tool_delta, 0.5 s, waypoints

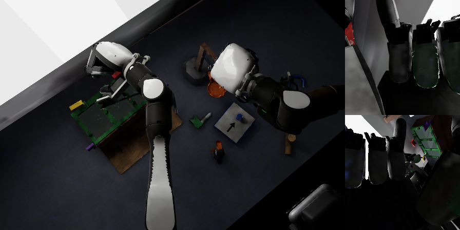R 163 963 311, -4 100 0, 67 3 -74, 70, tips 26 121 72, 30 27 78, 19 75 5, 35 73 -7, 50 72 -24. L -189 1070 336, -24 97 -2, -50 -11 86, 26, tips 38 -104 66, 38 -52 68, 19 -76 8, 34 -74 -5, 46 -74 -24. Camera 1218, 0 97 22, 100 0 0

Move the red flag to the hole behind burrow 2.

R552476516499502504506t500499500i500501500 L465504494498497499505t500501500i500499500
